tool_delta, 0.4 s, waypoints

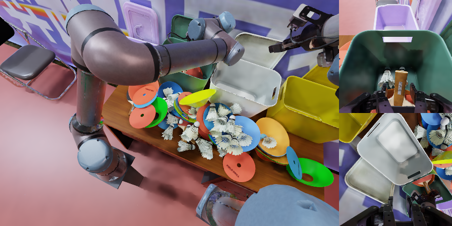R 394 388 482, -20 77 60, -92 7 -40, 29. L 89 636 674, -47 86 22, 44 1 90, 50. Camera 804, 1 88 47, 100 -1 0

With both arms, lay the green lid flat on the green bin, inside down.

R393544609502505455499 L604509406485480498479
